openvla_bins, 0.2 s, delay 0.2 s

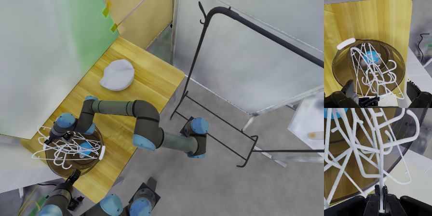R -701 207 1006, -67 48 57, -26 56 -79, 6. L -450 346 770, -34 0 94, -62 75 -23, 88. Camera 1239, 0 -28 -96

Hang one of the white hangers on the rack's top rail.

132 121 105 128 128 128 0 128 128 128 128 128 128 255
